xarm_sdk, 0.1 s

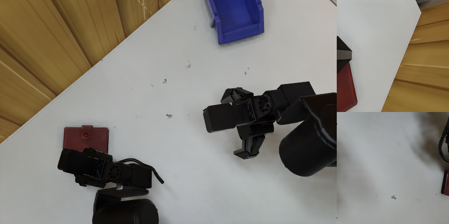R 264 -194 116, 17 29 -94, 87 -50 0, 107. L 466 131 20, 66 45 -60, 57 -82 -1, 0. Camera 248 1 983, 15 -14 -98, -67 -74 0
right.set_servo_cartesian([264.3, -194.3, 115.6, 179.8, -20.0, 60.2])
right.set_gripper_position(850)
left.set_servo_cartesian([466.0, 131.0, 20.2, -179.5, -53.0, 34.0])
left.set_gripper_position(0)

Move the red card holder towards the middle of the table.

left.set_servo_cartesian([479.7, 123.7, 22.2, -179.7, -53.0, 34.1])
